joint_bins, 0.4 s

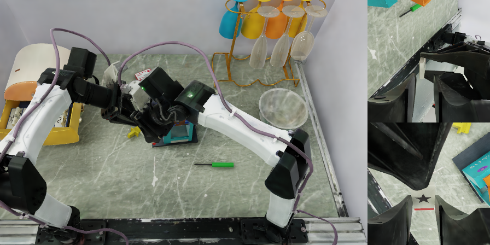R joints 55 104 103 -55 -10 -2, 230 66 223, 18 55 -81, 87 -47 -13, 27. L joints -13 88 81 -60 51 -16, 259 107 254, 7 -82 -56, -18 -56 81, 22. Camera -180 3 960, 52 -4 -85, -2 -100 3

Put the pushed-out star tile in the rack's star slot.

128 128 128 128 128 128 0 121 121 102 160 129 115 64
